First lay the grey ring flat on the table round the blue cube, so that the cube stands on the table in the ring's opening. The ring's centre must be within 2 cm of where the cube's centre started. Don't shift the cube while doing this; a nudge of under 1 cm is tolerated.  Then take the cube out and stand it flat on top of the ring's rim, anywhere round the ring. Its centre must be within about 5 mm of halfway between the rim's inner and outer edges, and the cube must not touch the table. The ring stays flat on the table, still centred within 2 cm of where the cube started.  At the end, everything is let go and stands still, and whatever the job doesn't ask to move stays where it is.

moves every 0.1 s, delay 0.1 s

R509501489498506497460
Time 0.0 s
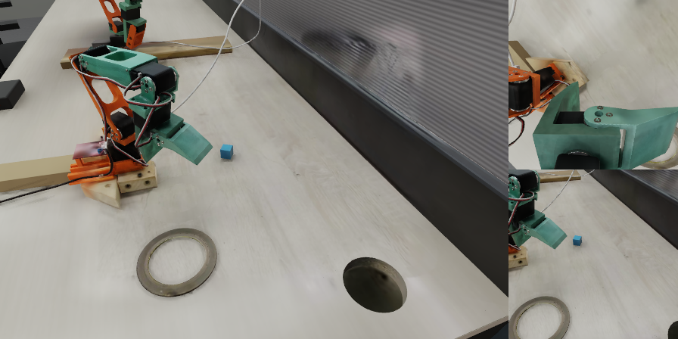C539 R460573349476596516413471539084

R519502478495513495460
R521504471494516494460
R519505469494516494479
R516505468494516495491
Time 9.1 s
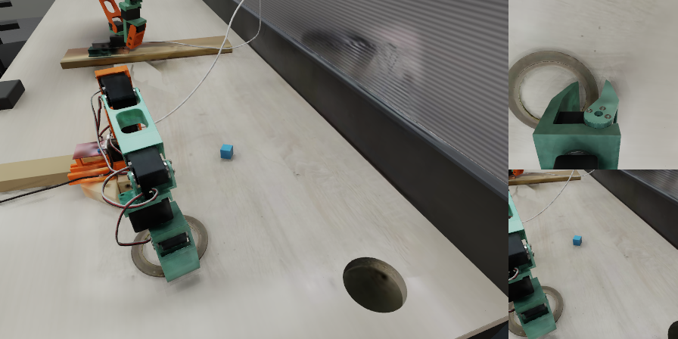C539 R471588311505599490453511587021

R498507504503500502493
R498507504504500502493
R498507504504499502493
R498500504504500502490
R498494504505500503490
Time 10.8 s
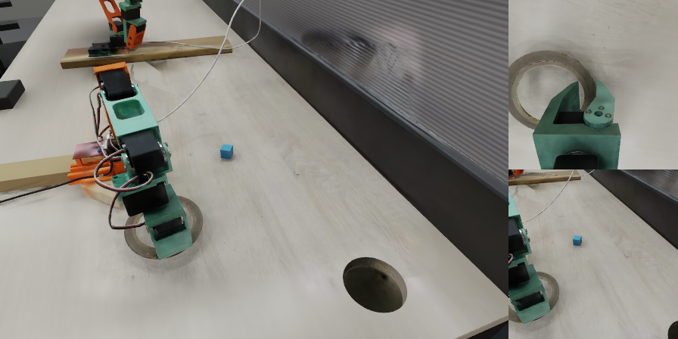C539 R469582314501600497452503588017

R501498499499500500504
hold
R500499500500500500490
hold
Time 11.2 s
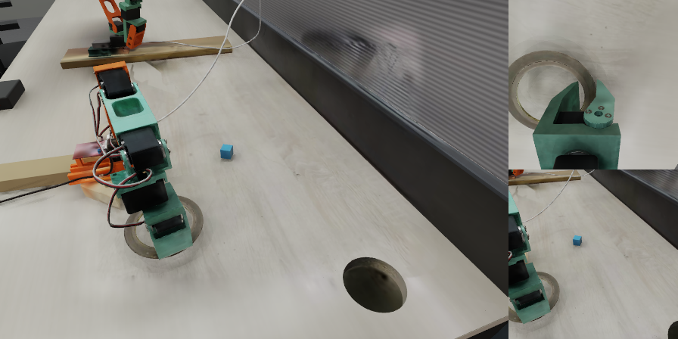C539 R470582314502600496452504588017

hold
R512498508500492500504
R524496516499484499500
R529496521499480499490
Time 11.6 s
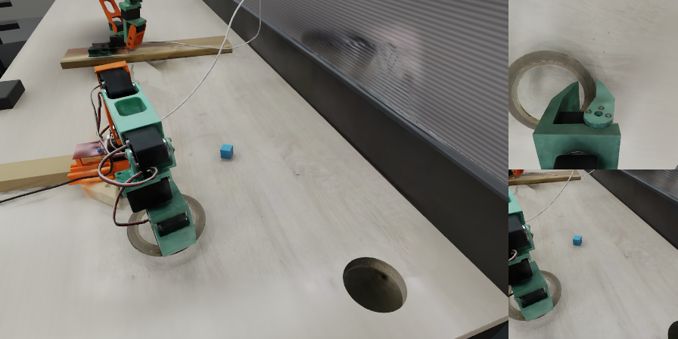C539 R472581316502600496447504585017

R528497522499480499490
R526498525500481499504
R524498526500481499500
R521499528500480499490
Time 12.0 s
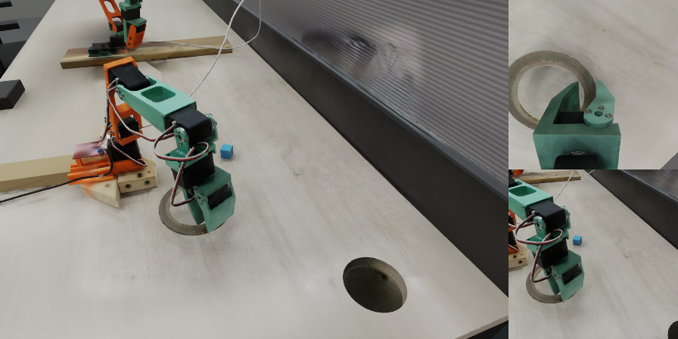C539 R484580325504600496425506566017

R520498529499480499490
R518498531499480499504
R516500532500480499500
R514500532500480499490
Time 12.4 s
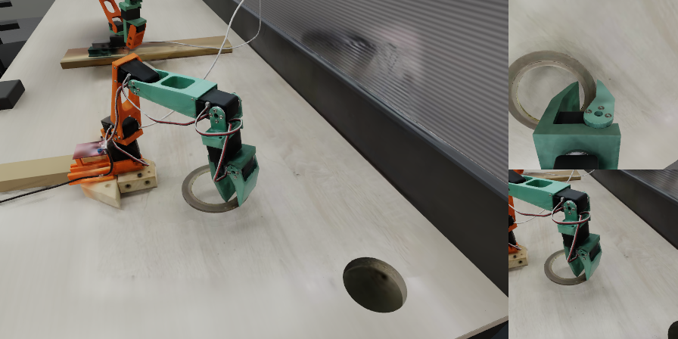C539 R492580337506600497410507543017

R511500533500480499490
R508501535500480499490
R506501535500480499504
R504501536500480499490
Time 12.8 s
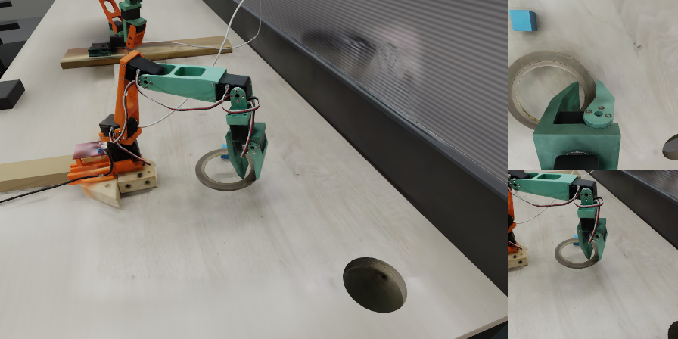C539 R496579351507600499402507517017

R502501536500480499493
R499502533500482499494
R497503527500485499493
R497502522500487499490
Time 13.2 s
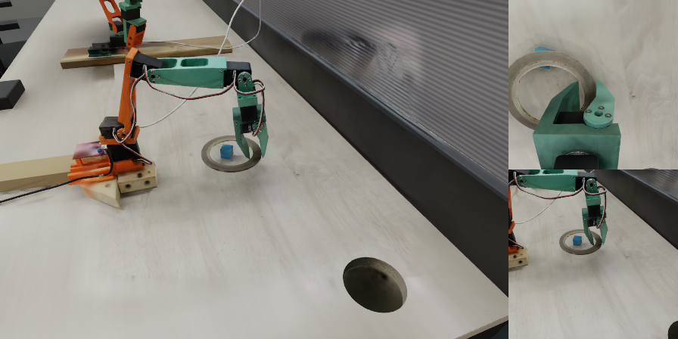C539 R496580365508600501401508491017

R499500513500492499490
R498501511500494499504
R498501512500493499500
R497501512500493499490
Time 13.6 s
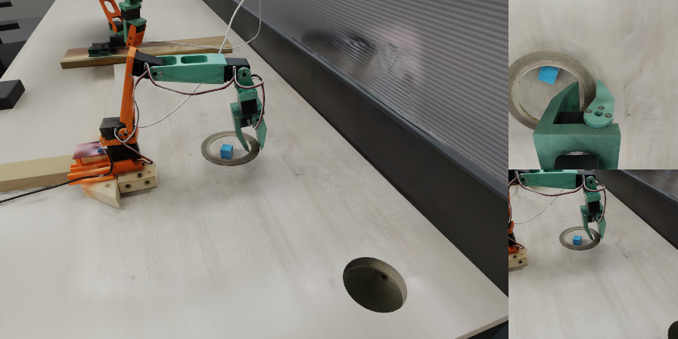C539 R495580370509600502402509480017

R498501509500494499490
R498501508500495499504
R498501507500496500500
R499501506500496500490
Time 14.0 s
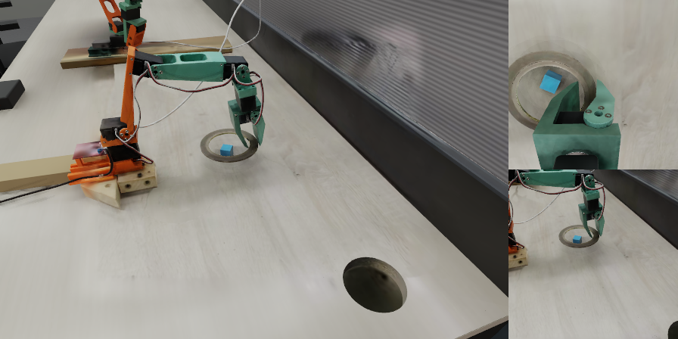C539 R495580373509600503404509474017

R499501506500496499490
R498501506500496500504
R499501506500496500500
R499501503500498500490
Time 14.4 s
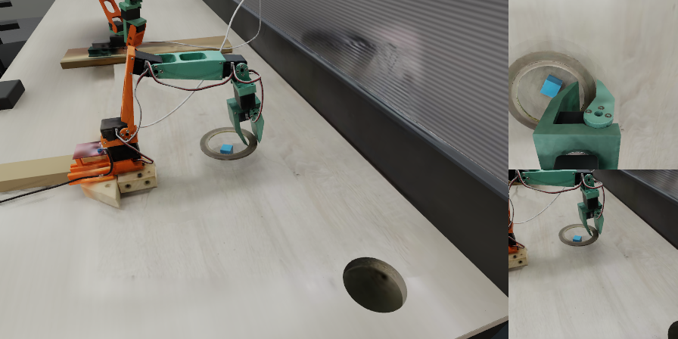C539 R494580375509600503405510470017

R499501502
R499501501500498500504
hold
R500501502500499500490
